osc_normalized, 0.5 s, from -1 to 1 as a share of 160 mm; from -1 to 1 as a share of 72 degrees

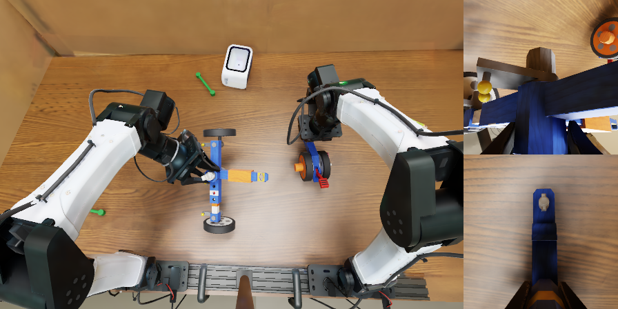R 373 -181 89, 14 1 -99, 9 -100 0, 20. L 230 91 175, -15 -66 -74, 54 -68 49, 33. Camera 42 6 748, 38 5 -92, 2 -100 -5

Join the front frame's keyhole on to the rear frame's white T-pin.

[-0.560, 0.453, 0.077, 0.018, -0.134, 0.075, 1.00, 0.095, 0.032, -0.210, 0.105, 0.318, 0.196, 0.77]
